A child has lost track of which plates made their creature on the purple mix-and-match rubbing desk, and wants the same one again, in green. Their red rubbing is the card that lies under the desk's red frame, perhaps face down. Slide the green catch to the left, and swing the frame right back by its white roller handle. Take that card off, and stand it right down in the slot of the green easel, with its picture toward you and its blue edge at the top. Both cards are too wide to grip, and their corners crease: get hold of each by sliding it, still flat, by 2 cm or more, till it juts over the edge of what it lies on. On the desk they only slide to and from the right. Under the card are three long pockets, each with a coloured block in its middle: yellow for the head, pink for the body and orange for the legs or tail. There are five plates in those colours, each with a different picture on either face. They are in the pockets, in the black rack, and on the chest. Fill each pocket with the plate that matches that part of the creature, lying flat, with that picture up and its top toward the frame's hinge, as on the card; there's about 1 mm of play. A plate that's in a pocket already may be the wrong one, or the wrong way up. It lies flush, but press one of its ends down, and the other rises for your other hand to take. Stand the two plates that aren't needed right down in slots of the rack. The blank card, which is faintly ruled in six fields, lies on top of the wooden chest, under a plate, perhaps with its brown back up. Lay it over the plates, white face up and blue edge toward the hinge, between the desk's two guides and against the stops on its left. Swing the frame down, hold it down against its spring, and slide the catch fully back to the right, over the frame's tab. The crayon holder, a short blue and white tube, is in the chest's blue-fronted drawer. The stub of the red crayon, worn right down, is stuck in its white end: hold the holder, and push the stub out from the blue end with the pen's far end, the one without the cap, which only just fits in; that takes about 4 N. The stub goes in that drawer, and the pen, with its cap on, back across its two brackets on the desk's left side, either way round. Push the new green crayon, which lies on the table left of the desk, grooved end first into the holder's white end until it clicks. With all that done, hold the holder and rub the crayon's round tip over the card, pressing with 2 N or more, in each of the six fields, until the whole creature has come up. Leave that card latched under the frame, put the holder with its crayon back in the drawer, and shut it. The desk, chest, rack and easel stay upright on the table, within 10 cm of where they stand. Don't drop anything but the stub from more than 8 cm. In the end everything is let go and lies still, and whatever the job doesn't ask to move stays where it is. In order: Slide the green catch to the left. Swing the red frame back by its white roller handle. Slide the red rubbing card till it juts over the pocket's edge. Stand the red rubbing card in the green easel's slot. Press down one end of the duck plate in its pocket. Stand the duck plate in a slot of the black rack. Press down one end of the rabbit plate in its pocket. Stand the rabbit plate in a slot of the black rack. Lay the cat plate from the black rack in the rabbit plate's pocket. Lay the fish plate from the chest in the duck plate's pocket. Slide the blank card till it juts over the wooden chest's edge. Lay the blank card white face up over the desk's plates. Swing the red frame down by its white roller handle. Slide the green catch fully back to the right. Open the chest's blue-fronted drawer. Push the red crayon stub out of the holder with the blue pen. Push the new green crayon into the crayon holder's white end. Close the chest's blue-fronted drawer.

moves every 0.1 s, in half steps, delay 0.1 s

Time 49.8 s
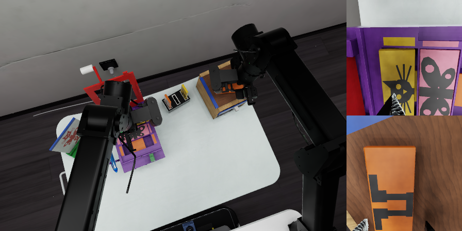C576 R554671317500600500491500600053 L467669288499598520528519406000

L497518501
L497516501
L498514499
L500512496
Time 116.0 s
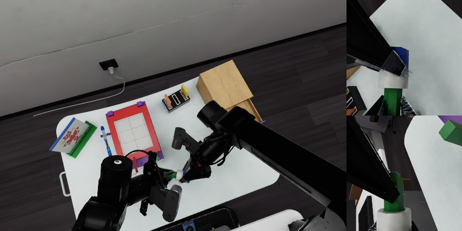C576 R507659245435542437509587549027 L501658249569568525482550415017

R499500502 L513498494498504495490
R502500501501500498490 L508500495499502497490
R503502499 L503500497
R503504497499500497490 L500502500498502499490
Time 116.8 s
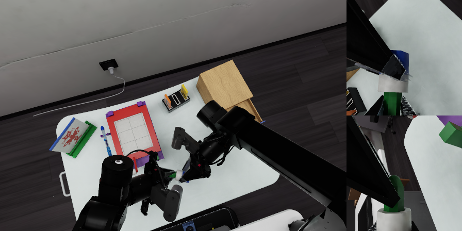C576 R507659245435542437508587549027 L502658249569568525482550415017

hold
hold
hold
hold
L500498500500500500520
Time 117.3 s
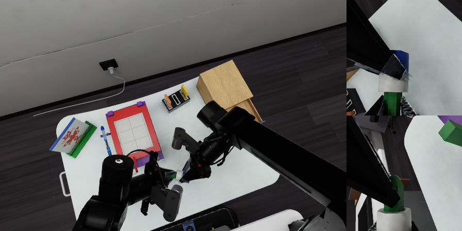C576 R507659245435542437509587549027 L502658249570568524481549415017

L500498500500500500520
L476480491500496500516
L451462482
R482488519492514482490 L425462465489464494511
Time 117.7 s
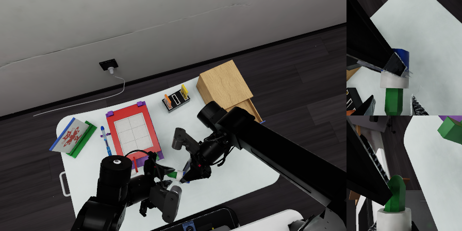C576 R507659244435542437509587549027 L500656248570568524482549415036

R464476538482528463490 L411478452480434490510
R441464561469550446490 L403490451474412484520
R429466574459564433490 L398496458475402482515
R425476581453576431490 L398498459478400474523
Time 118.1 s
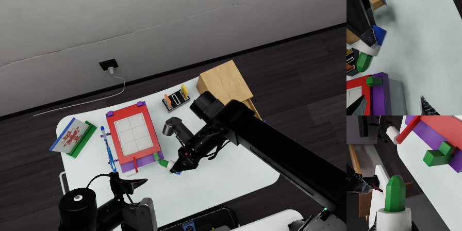C576 R500654253434551445539586534027 L483651239561567543520540410056

R425484579452582435490 L396498459481398471516
R425494579450590445490 L397496457487400465517
R425498581449594453490 L397498457491400462510
R425504581449596464490 L402498459495406462508
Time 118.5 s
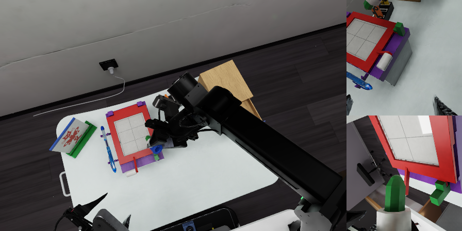C576 R486650267433564463573566481027 L464650230538563568575522438081

R427508579450596473490 L408498461500412461500
R439526571461580483490 L430502469499434470500
R450538565472562489490 L450504479500454478500
R470544544485536494490 L472504489500474489500
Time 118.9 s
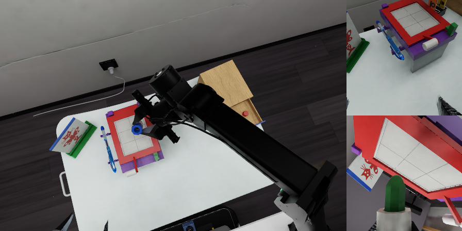C576 R474654280430569482558541430027 L449648223514557581598503481086

R487544529494516498490 L485506494497488497500
R496532516500506500490 L491504501498494499500
R498528510501504498490 L493504502
R490520505 L493500502
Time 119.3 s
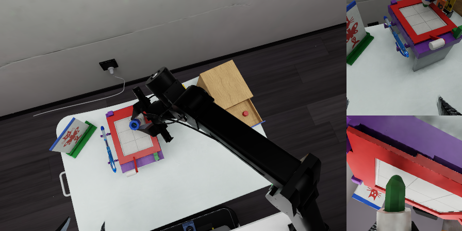C576 R473661283430570485552535422027 L448649222511558581599499487086

R482516502 L493500502
R463512495 L493500502
R449512489 L495500502
R441510482
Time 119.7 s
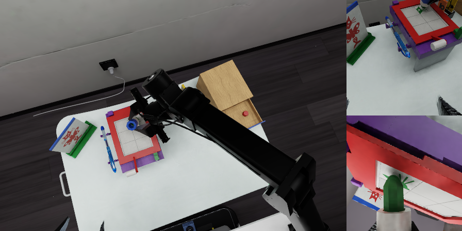C576 R469662283430570486551536422027 L447649222510557581599500488086

R441510480499500497490
R470514478498502495490
R497520475498504493490
R528520493499504491490
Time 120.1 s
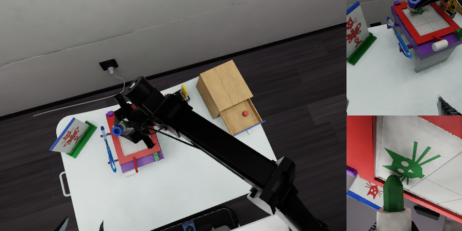C576 R460662279430570486551536422027 L447649222510557581599500488086

R547520505498504493490
R560518516498502493490
R564518528500504494490
R554518520502504494490
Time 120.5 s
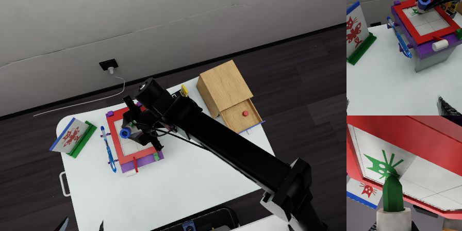C576 R467662278430569484552534421027 L447649222510557581599500488086

R547516507504504495490
R528514483504502495490
R516512468501500496490
R487512472
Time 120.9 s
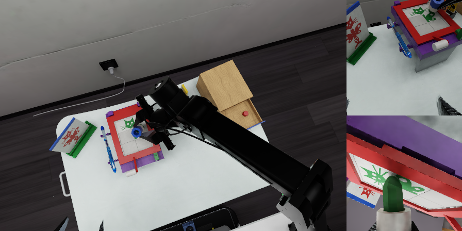C576 R474662277429569485551535421027 L447649222510557581599500488086

R462510475
R446510478
R441510480
R458512482
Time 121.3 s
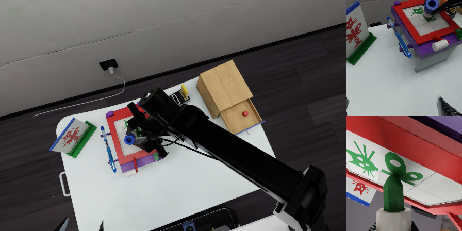C576 R468662272430570485552535422027 L447649222510557581599500488086

R474516479502504494490
R505518487500504494490
R528520493500504494490
R549520506498504493490
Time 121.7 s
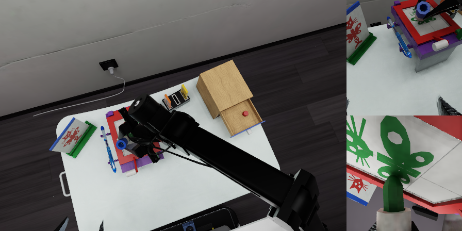C576 R464662269430570486551536422027 L447649222510557581599500488086

R560518516498504493490
R564518524500504494490
R561518525503504493490
R540516500504502495490
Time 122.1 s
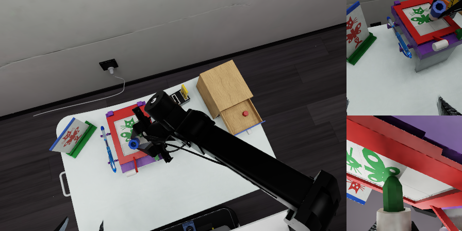C576 R473662270430569484551534421027 L447649222510557581599500488086

R524512477501500496490
R494512470
R470510472501500498490
R452510475
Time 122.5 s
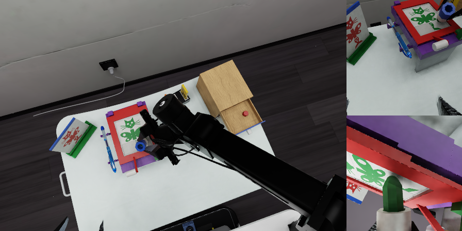C576 R476662267430570485552535422027 L447649222510557581599500488086

R441508480
R451512484501502496490
R461514483500504494490
R498518493500504494490
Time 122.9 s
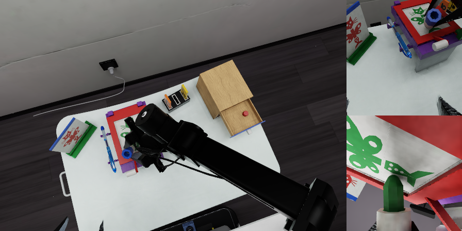C576 R467662263430570485552536422027 L447649222510557581599500488086

R532520501500504494490
R553518512500504494490
R562518521500504494490
R560518527502504494490
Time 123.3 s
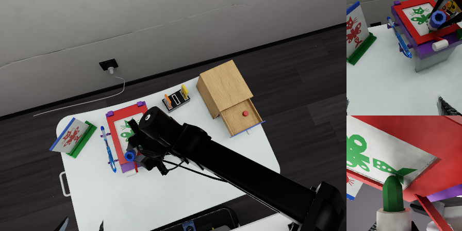C576 R471662262430570485552535422027 L447649222510557581599500488086

R555516529502504494490
R531496520505502498490
R510478512506500500490
R510452512506500502490
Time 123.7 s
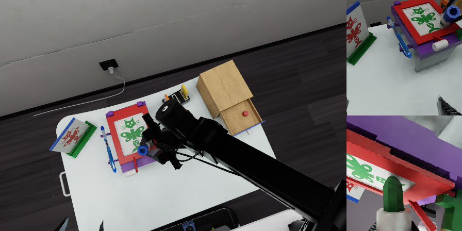C576 R479662265430570485551534421027 L447649222510557581599500488086

R518426513507498505490
R522424515506498507490
R521440512505498504490
R511472504
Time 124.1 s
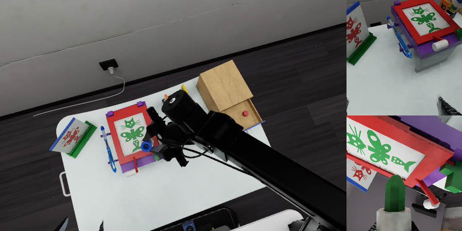C576 R483651268429570487550536422027 L447649222510557581599500488086

R502486501
R496492500
R495490502
R494490504
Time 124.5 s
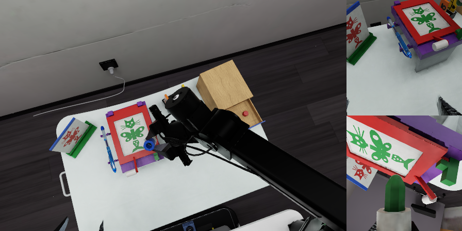C576 R484650268430570487551535421027 L447649222510557581599500488086

R494492504
R495494502
R497496503
R497496501
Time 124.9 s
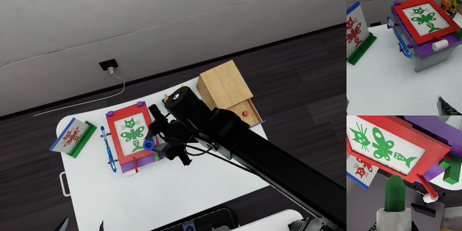C576 R484649268430570487551537422027 L447649222510557581599500488086

hold
hold
hold
hold
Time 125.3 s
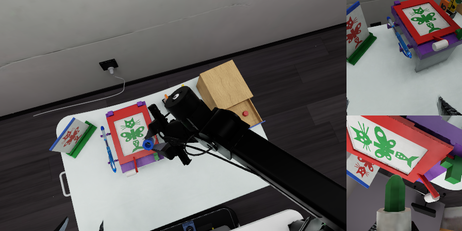C576 R484649268429569487551537422027 L447649222510557581599500488086

R527508508517496496490
R556516515533490491490
R596528528556484483490
R622536539571478476490
R632538541577472467490
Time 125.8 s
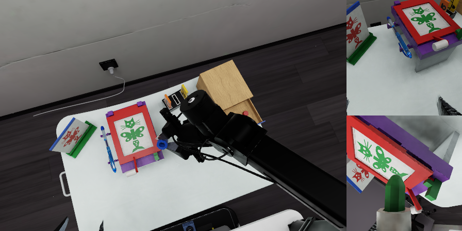C576 R496651270434575497559550437027 L447649222510557581599500488086

R632538541576470462490
R633538539570466456490
R635538540565464452490
R636538541559462445490
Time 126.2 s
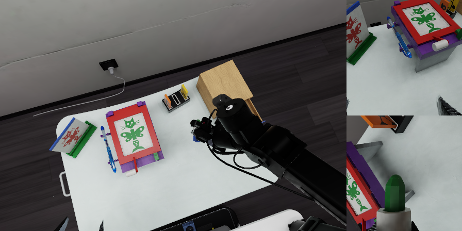C576 R521657277450584521580554475027 L447649222510557581599500488086

R637538539555462439490
R633536537545462436490
R630534536540462434490
R603540532529470445490
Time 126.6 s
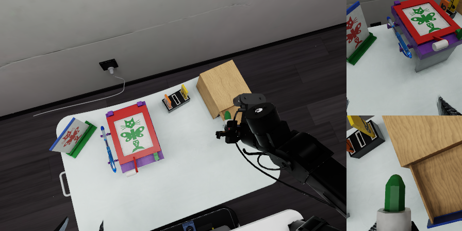C576 R546663283472588539596526510027 L447649222510557581599500488086

R577548529521476456490
R538556525512488474490
R513562522507496488490
R504554517502500494490
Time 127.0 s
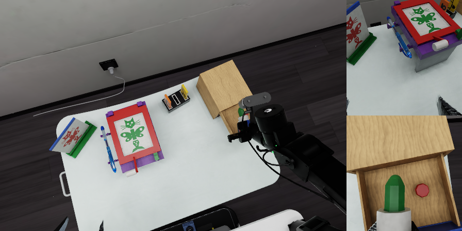C576 R557672288485588546597503524027 L447649222510557581599500488086

R504542512
R504532508
R506530502
R506520500
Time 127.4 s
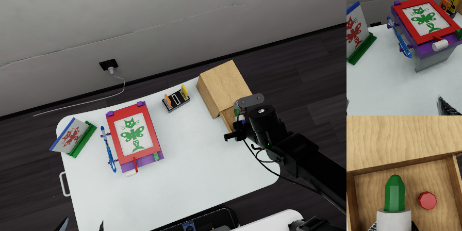C576 R557679289485587546597503525027 L447649222510557581599500488086

R506512500
R506508500501502496514
R507508498500502496514
R512486485500502496510
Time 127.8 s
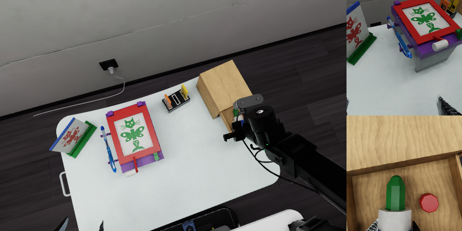C576 R557680290485587547597503525034 L447649222510557581599500488086

R514464473
R515450461508498501494
R513452454516492504494
R511468453533484508480
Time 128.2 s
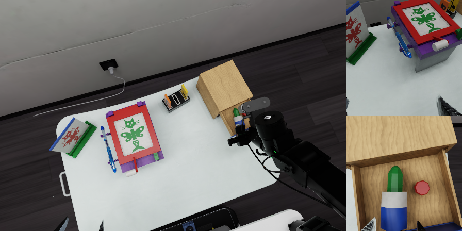C576 R558672285484585550596502527036 L447649222510557581599500488086

R506482455546476513483
R501512470544478512480
R495530485536482512488
R493536497521490508488
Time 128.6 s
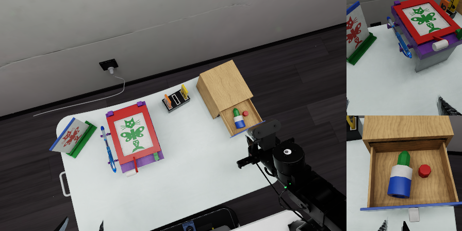C576 R560673277472570566592501538009 L447649222510557581599500488086

R492530505511496506495
R493512508507498505500
R496502505
R497496503
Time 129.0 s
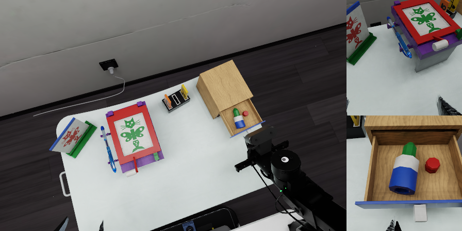C576 R560678277468565569591501541000 L447649222510557581599500488086

hold
hold
hold
R492510514
R486518531
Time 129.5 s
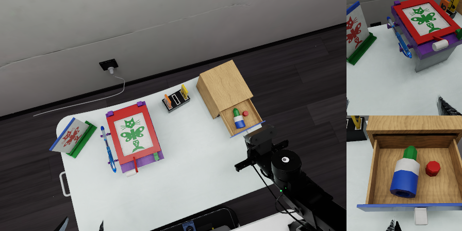C576 R559678277468564569591501542000 L447649222510557581599500488086

R475508555
R467492571
R464488578
R464490578
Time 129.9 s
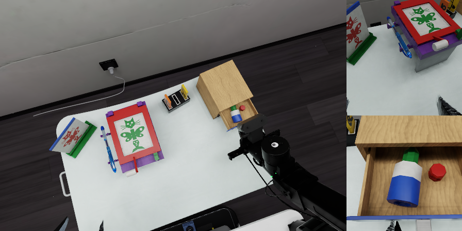C576 R555681287468566568591501542000 L447649222510557581599500488086

R470492562
R478492547
R485494533
R488494526
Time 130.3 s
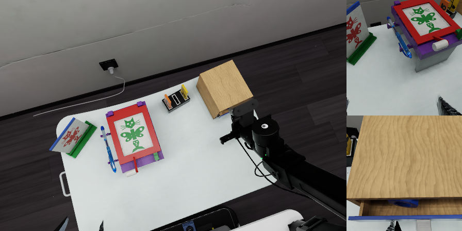C576 R550680297468565569591501542000 L447649222510557581599500488086

R492498514
R497498507
R510482478502500501530
R523466451502500501530
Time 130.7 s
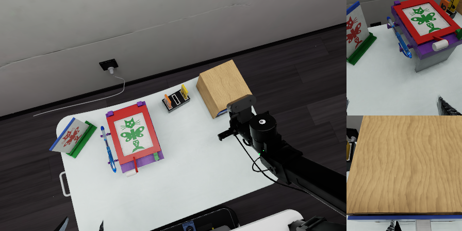C576 R549680299467565569591501542004 L447649222510557581599500488086

R533444429500500500540
R537432420498500499540
R529444434496500499540
R523466451495500496534
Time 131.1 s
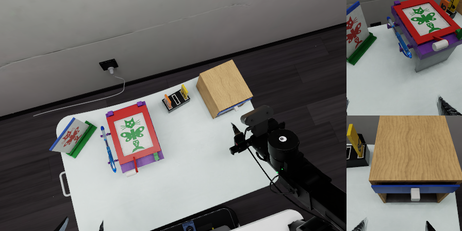C576 R554667287466562571590501543061 L447649222510557581599500488086

R514494473493502495519
R509502488495502496508
R506506496
R503502499
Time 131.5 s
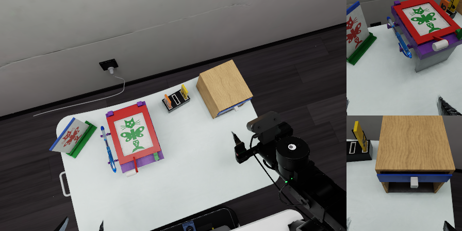C576 R556665283466564569590501543087 L447649222510557581599500488086

hold
hold
hold
hold
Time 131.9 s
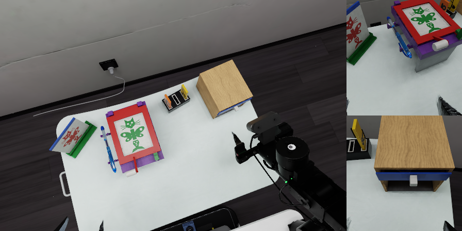C576 R557665283467565569590500543087 L447649222510557581599500488086

hold
hold
hold
hold
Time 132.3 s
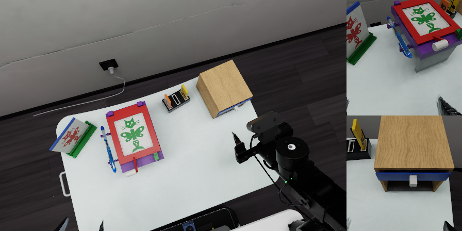C576 R557665283467565569591500543087 L447649222510557581599500488086

hold
hold
hold
hold
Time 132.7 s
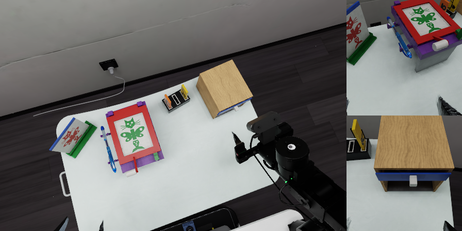C576 R557665283467565569591500542087 L447649222510557581599500488086

hold
hold
hold
hold
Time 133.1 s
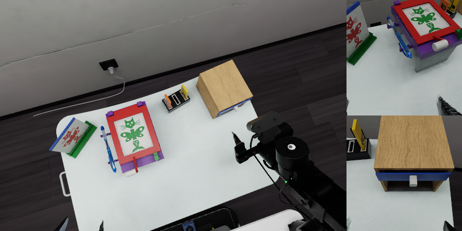C576 R557665283467565569591500542087 L447649222510557581599500488086

done
